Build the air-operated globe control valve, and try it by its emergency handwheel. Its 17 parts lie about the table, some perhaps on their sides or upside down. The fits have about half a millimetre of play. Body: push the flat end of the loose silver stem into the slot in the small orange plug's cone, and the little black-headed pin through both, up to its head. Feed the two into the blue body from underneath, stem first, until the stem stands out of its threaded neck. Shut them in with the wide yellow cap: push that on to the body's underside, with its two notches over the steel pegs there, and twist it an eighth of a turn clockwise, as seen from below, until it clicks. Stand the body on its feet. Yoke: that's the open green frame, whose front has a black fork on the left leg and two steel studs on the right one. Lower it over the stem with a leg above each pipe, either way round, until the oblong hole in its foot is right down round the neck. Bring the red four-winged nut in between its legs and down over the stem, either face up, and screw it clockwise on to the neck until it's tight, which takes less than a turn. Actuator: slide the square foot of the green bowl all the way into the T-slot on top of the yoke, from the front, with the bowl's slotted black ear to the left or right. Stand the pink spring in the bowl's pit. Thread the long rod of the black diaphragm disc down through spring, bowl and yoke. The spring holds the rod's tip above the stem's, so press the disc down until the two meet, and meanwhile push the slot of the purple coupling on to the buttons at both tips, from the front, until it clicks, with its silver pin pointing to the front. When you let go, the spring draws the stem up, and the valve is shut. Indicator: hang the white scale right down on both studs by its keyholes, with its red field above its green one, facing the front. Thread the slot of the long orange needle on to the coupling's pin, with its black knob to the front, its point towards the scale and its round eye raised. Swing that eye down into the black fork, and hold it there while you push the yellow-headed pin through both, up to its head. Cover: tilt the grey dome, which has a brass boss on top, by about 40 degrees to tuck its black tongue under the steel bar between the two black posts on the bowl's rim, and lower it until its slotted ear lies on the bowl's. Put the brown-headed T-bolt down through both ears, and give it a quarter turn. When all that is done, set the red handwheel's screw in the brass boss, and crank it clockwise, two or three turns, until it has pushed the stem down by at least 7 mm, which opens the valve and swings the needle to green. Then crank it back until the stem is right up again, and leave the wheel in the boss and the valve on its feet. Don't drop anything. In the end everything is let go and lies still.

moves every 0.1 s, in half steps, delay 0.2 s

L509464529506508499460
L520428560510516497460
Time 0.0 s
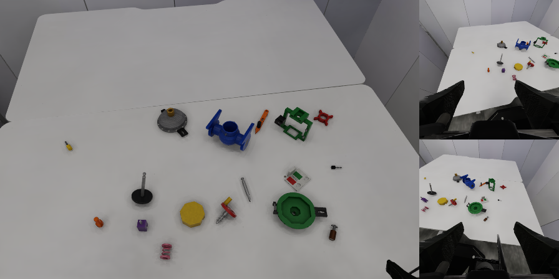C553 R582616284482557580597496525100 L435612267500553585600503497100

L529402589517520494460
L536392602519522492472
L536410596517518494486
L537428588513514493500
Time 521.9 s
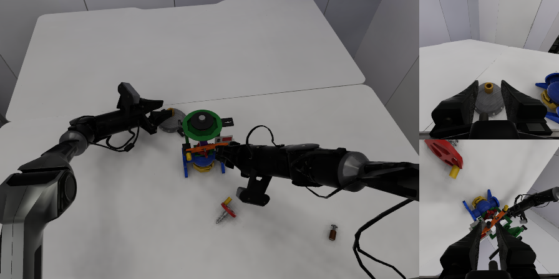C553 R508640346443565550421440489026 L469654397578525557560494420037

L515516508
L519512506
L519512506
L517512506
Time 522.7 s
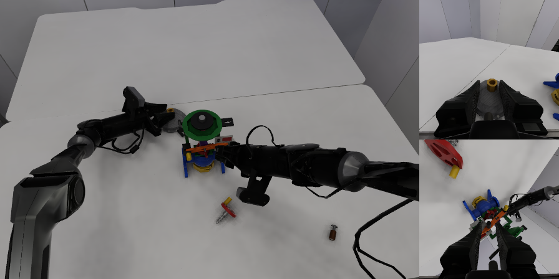C553 R508640346443565550421440489026 L471659399578526557560494420037

L510498499
L510498499
L508500499
L504500498
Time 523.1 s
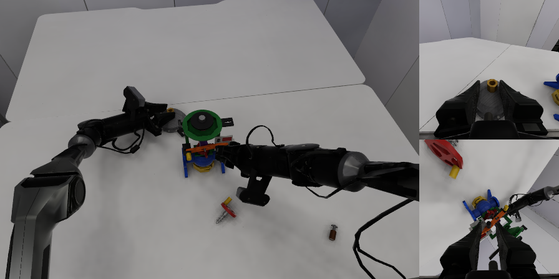C553 R508640346443565550421440489026 L471659400578525557560495420037

hold
hold
hold
L500498500500500500464
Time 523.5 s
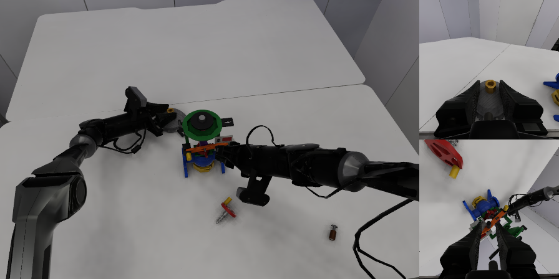C553 R508640346443565550421440489026 L472659399578526557560495420037

L500498500500500500464
L500498500500500500479
L500498500500500500481
L500498500500500500481
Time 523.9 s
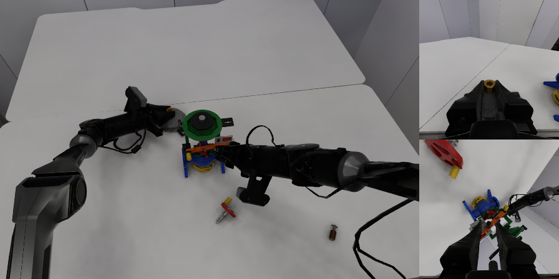C553 R508640346443565550421440489026 L472659399578526557560495420020

L500498500500500500481
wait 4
R497508490487506509500 L483476490
R494518479474510515500 L466454480
R494516479476508516500 L468456483
R492516479478506516500 L490440495509498493490
R492518479478506516500 L516430504514496485490
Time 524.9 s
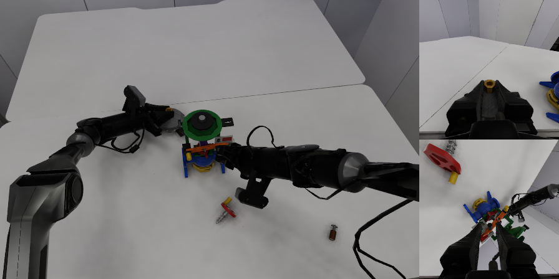C553 R508641344442566548423436496026 L471657398578528556560494420020

R492520477474508517500 L533420508516496480490
R494520479472510519500 L544410507516494478490
R494520479470512521500 L546406507519492476490
R496520481470512519500 L542404506519492476490
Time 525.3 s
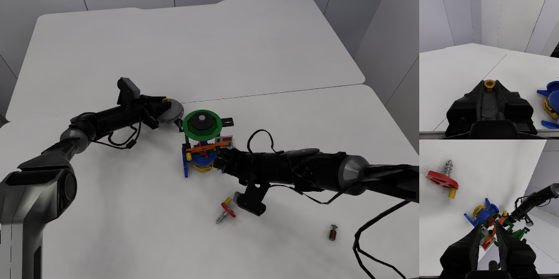C553 R506643340438566542430429507026 L472645398578518560562496422020

R496518481470514521500 L535404508517490476490
R496516483470514521500 L530404505517488476490
R496516483472514521500 L528404503516486478490
R493512485472514521500 L526404501517486476490
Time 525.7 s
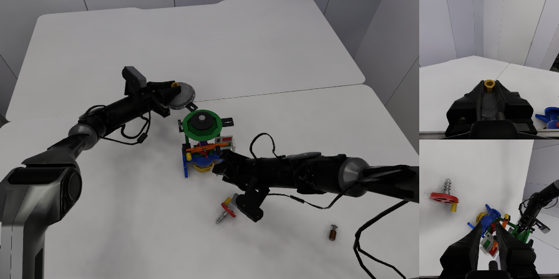C553 R506646337434566537438425522026 L479631399576504565565495424020

R493512487472514521500 L524404499515486475490
R495510487472514521500 L523404496515484473490
R495508489472514521500 L519402494513482473490
R495508489471516523500 L517402492511480471490
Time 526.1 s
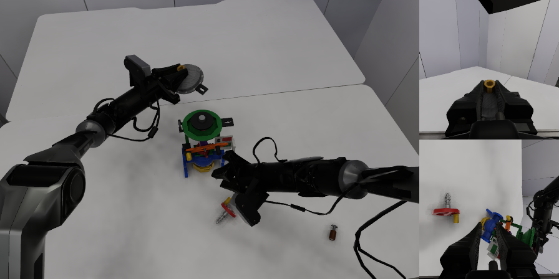C553 R505647335431564534446423535026 L484619400571492570569493428020

R495506489472516521500 L513404489511482473490
R497504492471516523500 L510406485509478471490
R497502492469518525500 L506406481507476469490
R497504494474514521500 L502424484505480474490
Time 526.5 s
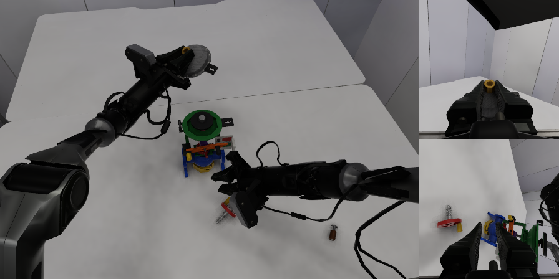C553 R504647332427561531457424549026 L487604398562479576575487435020

R496502496471516525500 L498430478501476472490
R496500496469520527500 L495432471497472470490
R498498498465524530500 L492444465491468467490
R498496500464524532500 L490454461487468467490
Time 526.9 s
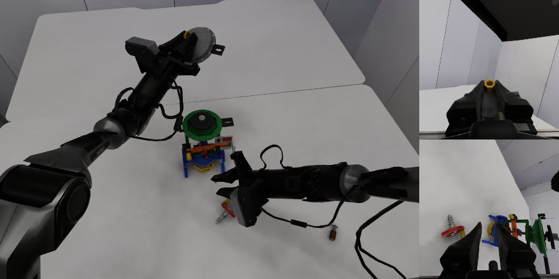C553 R504647331423557529470428563026 L489592395548470583580477445020

R502492502464524532500 L488476457481470470490
R502492504464524532500 L487496454475470471490
R503490506466526535500 L487518450470474475490
R505490509466526535500 L489530447468474479490
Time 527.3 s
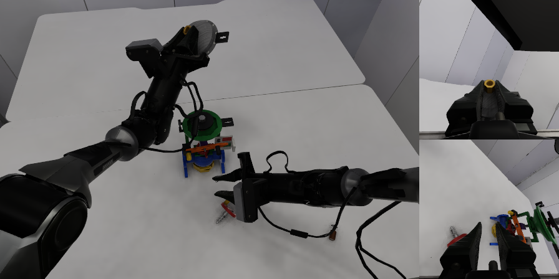C553 R504646330418549530493439579026 L489586387526473593582456464020

R509488513468526535500 L490544443466478482490
R510488515468526535500 L492554439463480484490
R509490513477518526500 L490538459475486489490
R509490513479518524500 L492538459475488493490
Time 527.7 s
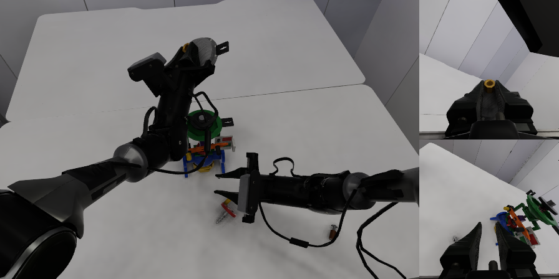C553 R505645331415540535514454588026 L489593377512491599579441485020

R511490513479520524500 L495544451473488493490
R511492513482518522500 L497540453474490495490
R512492515482518522500 L499544452474492495490
R512492515484516522500 L497542453476494498490
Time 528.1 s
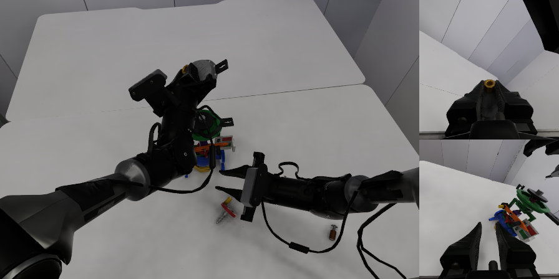C553 R506643332415536539526464590026 L489599370507504600577437497020

R512494515484516520500 L497540455478494498490
R513494513486514519500 L498534464482494498490
R509496511491510513500 L497522476488496499490
R515494514488512519500 L497510488494498501490
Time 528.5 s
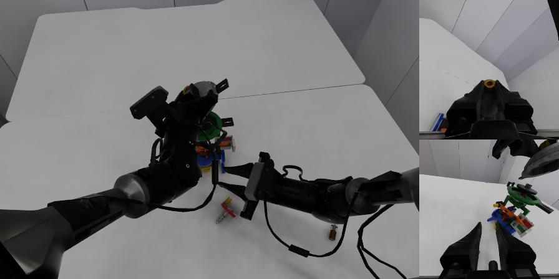C553 R507642334415531543536475590026 L489605363505517598575435508020

R518492516486516523500 L496502496
R518490518485518525500
R518490518488516521500
R518492516488514519500
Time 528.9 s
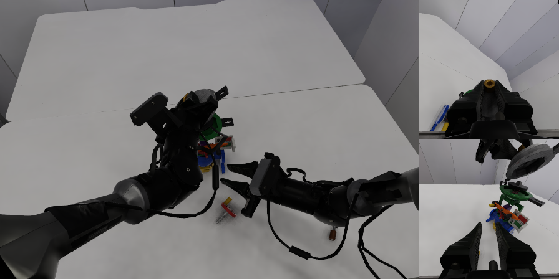C553 R509641336416527547544484588026 L489607360504521598575434511020

R518494516488514519500
R519494514488514519500
R517494514490514517500
R511496511495510512500
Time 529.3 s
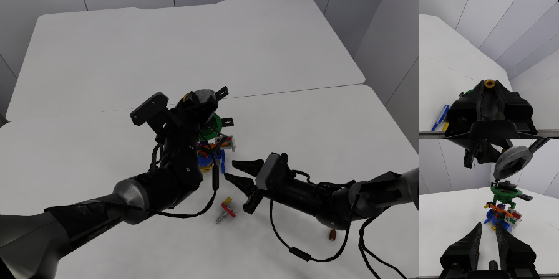C553 R511640337418523552552493585026 L489607360504521598575435511020

R507498509497506508500
R504500504
R504500502
R502500502
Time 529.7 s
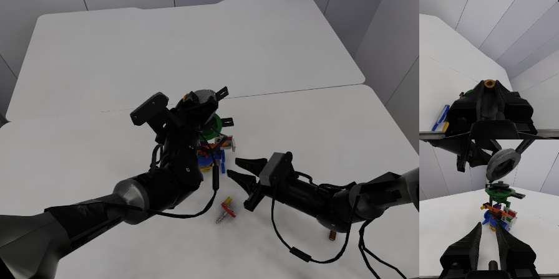C553 R513639339419521555556498583026 L489607360504521598575435511020

R502500504
R504500504
R504500502
R502498502
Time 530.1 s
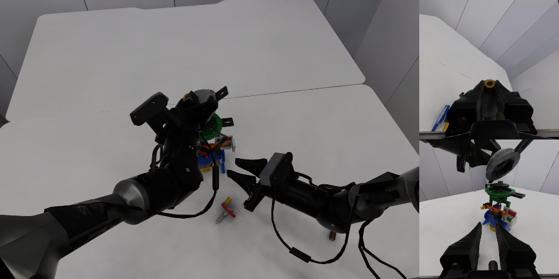C553 R513640339419520555556499583026 L489607360503521598575435511020

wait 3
L502506500
L504510500498500498490
L506514499
L506518499496502496490
L504516500
L504514502
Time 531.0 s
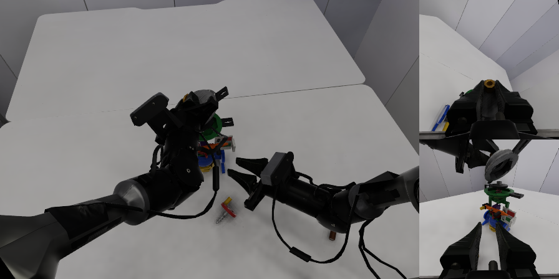C553 R513639339419520555557500582026 L489608360503521598575435511020

L504512502
L504512502
L504512502
L504510502
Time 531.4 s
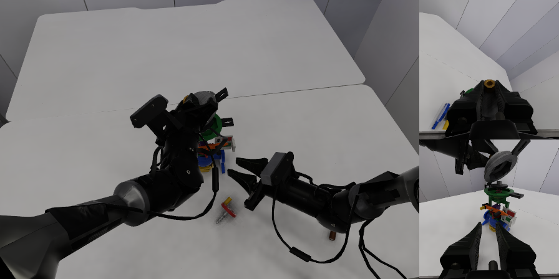C553 R513639339419520555557500582026 L489608360503522598574434512020

L504508502
L504508502
L502504502
hold
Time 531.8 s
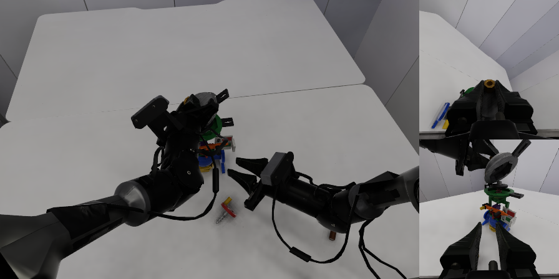C553 R513639339419520555557500582026 L490609360504522597574434512020

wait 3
L498498500
L496500500502498500490
L494502499
L492502501
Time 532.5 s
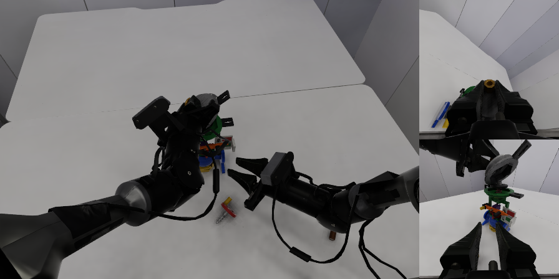C553 R513639339419520555557500582026 L490610360505523597574434512020

L488504501
L488504501
L486504501
L488504501
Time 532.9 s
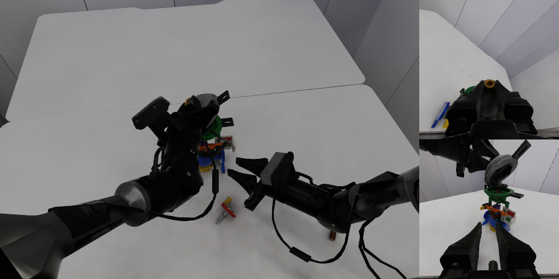C553 R513639339419520555557500582026 L490610360505522597574434511020

L490502499
L490502499
L490502499
L490502499
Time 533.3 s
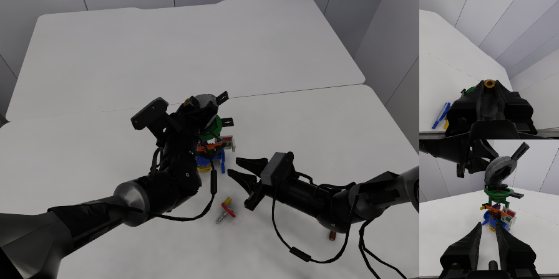C553 R513639339419520555557500582026 L489610360505522597574434511020

L490502499
L492502499
L494502499
L496500500
hold
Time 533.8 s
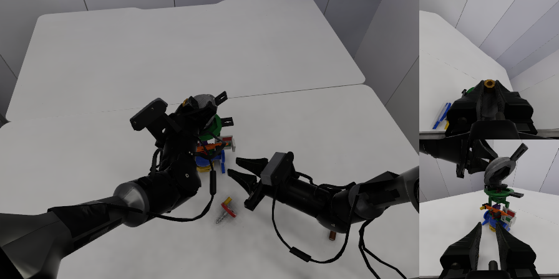C553 R513639339419520555557500582026 L488611360504522597575434511020

hold
L502496500
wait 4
L500500500
L498502500
L496502500
L494504499
L494506497
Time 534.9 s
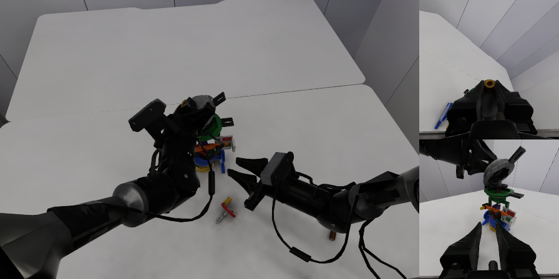C553 R513639339419520555557500582026 L488611360504522597574434512020

L494506499
L496504500
L498502498
hold
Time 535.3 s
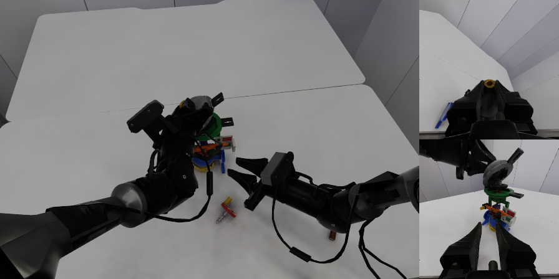C553 R513639339419520555557500582026 L487612360504522597574434513020

hold
L504500498501500508490
L508500499503500514490
L508500501502500518490
L512502501500500518490
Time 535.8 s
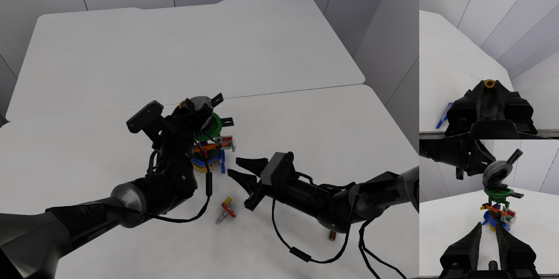C553 R513639339419520555557500582026 L486612360503522598575435512020

L516504502499498524490
L518504504497498530490
L518506504496498534490
L518508504494498534490
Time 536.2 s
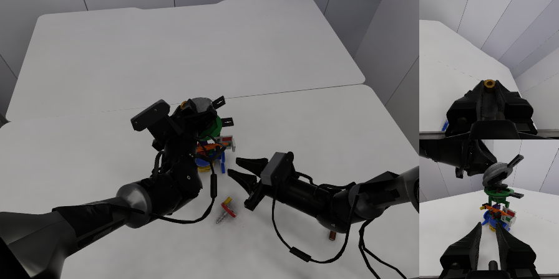C553 R513639339419520555557500582026 L488612360501522597581443512020

L518508504494498534490
L518510504494498534490
L518510502496498536490
L518510502496498536490
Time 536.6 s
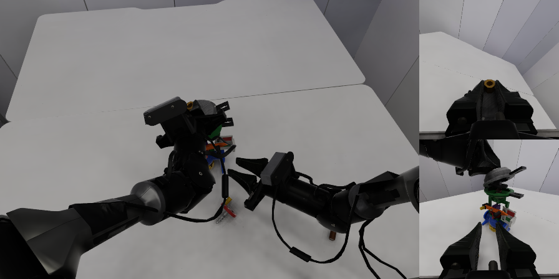C553 R513639339419520555557500582026 L490613360497525597590459514020

L516512502494498536490
L514512503494498534490
L514512503494500534490
L516512502494500534490
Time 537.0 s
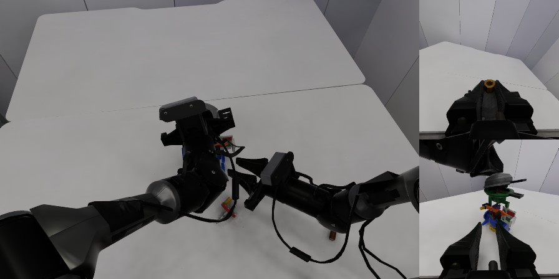C553 R513639339419520555557500582026 L492615360491526596596477515020

L512510501498498524490
L508508501498498516490
L506506501499498512490
L506506501497500512490
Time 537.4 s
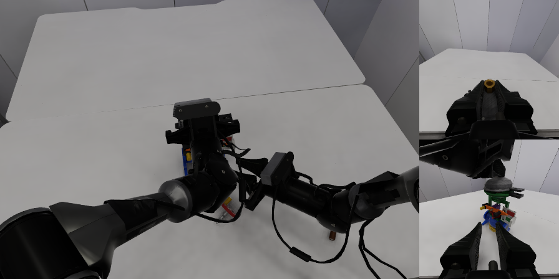C553 R513639339419520555557500582026 L494617361487526596599493515020

L508506501497500514490
L506506501499500510490
L504506500499498508490
L502506500
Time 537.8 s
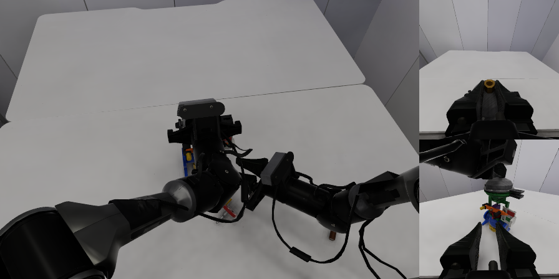C553 R513639339419520555557500582026 L495617361486526596599498515020

L502506500
L502506500
L502506500
L502506500
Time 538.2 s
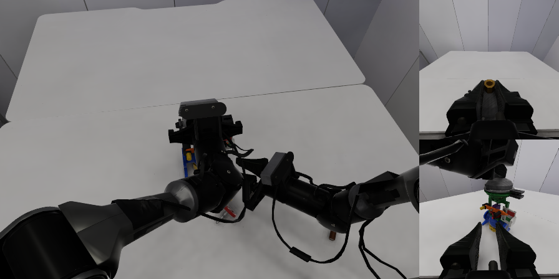C553 R513639339419520555557500582026 L495617361485526595599499516020

L502506498
L500504498
L500504498
L500504500
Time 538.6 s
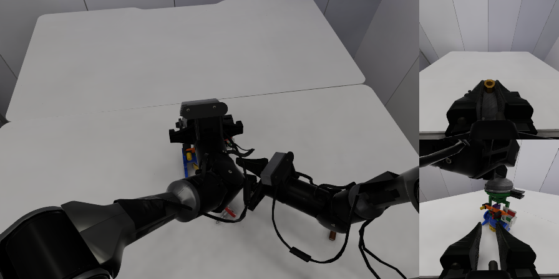C553 R513639339419520555557500582026 L495617361485526595599500516020

L500504500
L500504500
L500504500
L500504500
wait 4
L500500500498494496490
L500498502497488490490
L498496500498490484490
